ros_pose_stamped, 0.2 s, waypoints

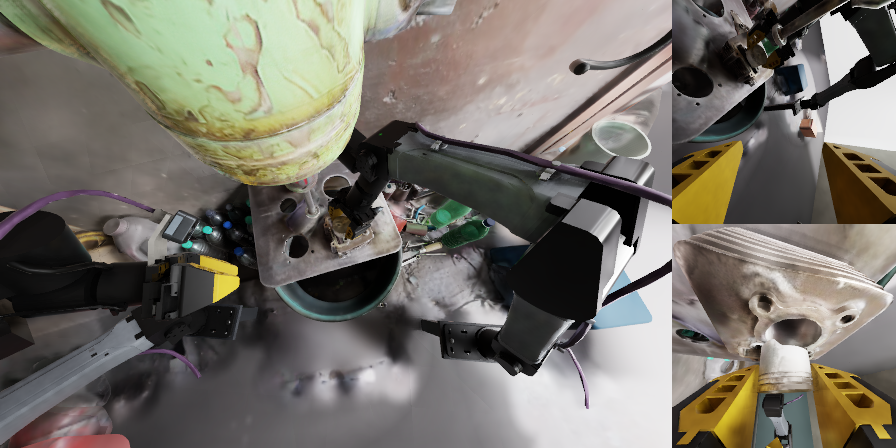R 249 -2 95, -32 38 -87, -76 -66 -1, 47. L 95 168 246, 20 -85 -48, -27 -52 81, 78. Camera 69 -11 551, 37 5 -93, 7 -100 -3
right_pose: {position: {x: 0.2489, y: -0.0016, z: 0.0947}, orientation: {x: -0.880, y: 0.400, z: 0.230, w: 0.110}}
right_gripper: {position: 0.0469}
left_pose: {position: {x: 0.0947, y: 0.1684, z: 0.2457}, orientation: {x: 0.857, y: -0.066, z: 0.156, w: 0.487}}
left_gripper: {position: 0.0778}

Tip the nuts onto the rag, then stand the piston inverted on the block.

right_gripper: {position: 0.0339}
left_pose: {position: {x: 0.0947, y: 0.1685, z: 0.2455}, orientation: {x: 0.857, y: -0.066, z: 0.156, w: 0.487}}
left_gripper: {position: 0.0783}
